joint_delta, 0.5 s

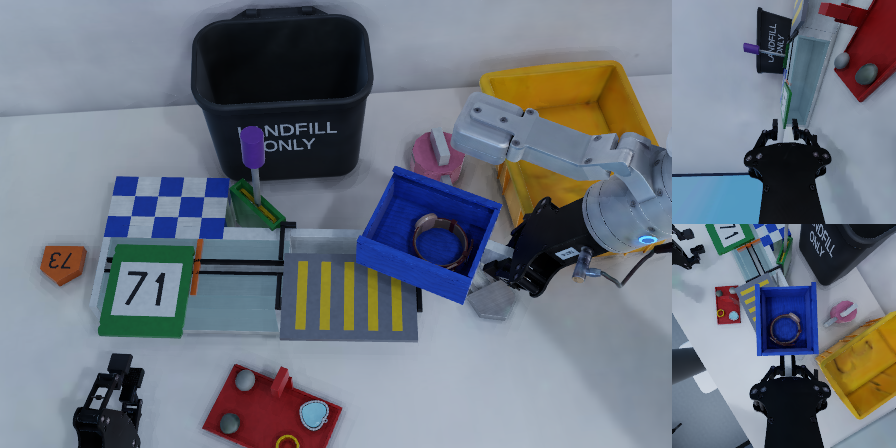R joints 103 52 -109 -86 60 42 42, 508 -185 152, 21 40 -89, 89 -46 0, 10. L joints -44 57 101 -114 -1 44 55, 439 170 79, 99 -16 -6, -8 -14 -99, 24. Camera 203 -19 744, 51 -2 -86, -4 -100 0

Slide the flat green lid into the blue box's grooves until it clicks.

R500500500500500500500490 L522425490556502601534501
